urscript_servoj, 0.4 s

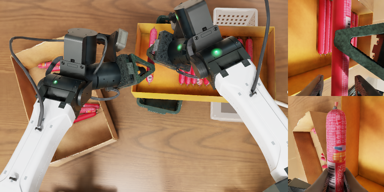R joints 28 109 94 -39 -30 46, 395 39 222, 25 66 -71, -6 -72 -69, 16. L joints -13 89 68 -32 43 -35, 350 53 226, 28 -76 -58, -1 -61 79, 36. Camera 144 -3 875, 21 9 -97, 2 -100 -9
servoj([0.4916, 1.8939, 1.6382, -0.6888, -0.5165, 0.8006]) # right
rq_move(212) # right
servoj([-0.2348, 1.5458, 1.1916, -0.5544, 0.7574, -0.6179]) # left
rq_move(157) # left

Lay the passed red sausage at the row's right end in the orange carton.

servoj([0.4890, 1.8836, 1.6348, -0.6906, -0.5174, 0.7965]) # right
rq_move(228) # right
servoj([-0.1751, 1.4439, 1.1783, -0.6410, 0.7418, -0.6290]) # left
rq_move(156) # left
